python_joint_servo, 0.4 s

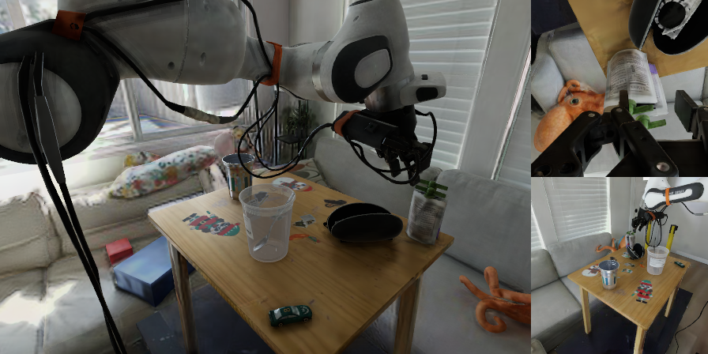R joints -20 23 4 -78 -5 125 8, 745 -236 165, 36 -15 -92, 38 92 0, 48. Camera 132 -453 413, 64 67 -39, 72 -70 -2
arm.servo_j([-0.349, 0.409, 0.067, -1.362, -0.083, 2.178, 0.142])
arm.gripper.move(0.048)

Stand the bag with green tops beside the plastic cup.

arm.servo_j([-0.484, 0.368, 0.130, -1.435, 0.064, 2.317, -0.213])
